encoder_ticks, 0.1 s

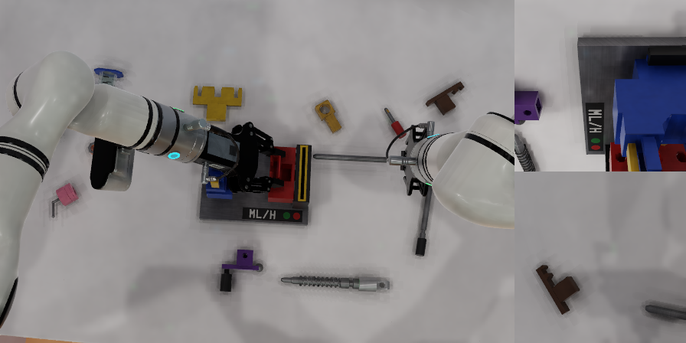R joints 50 90 -138 -78 -130 -67 -32, 403 -188 53, 26 0 -97, -97 1 -26, 12. L joints -53 -114 83 31 109 73 96, 379 -2 80, -2 -71 -70, 100 -2 -1, 33. Camera 158 9 917, 25 1 -97, 4 -100 0
2615,3077,481,1165,566,1285,1681,12,1443,753,2993,2400,3283,2882,3137,33

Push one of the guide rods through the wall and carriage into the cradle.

2627,3091,479,1167,562,1275,1694,0,1437,753,2991,2388,3280,2879,3144,28
